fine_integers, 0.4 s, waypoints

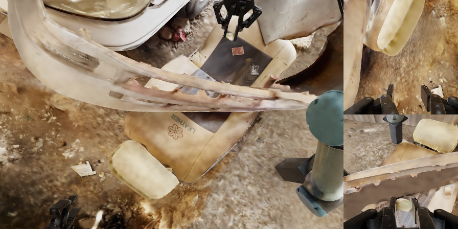R 616 -186 759, -39 34 -85, 70 71 -4, 27. L 467 508 628, 38 -39 -84, -69 48 -54, 46. Camera 407 172 1433, 15 -10 -98, -57 -82 0
61594,-18621,75904,-10014,-24116,-2305,2706,46709,50833,62835,-12787,25513,-8117,4615

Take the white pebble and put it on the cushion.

65994,-32053,70776,-10988,-26503,-765,9,50428,56489,50705,-14043,26385,-5828,4607
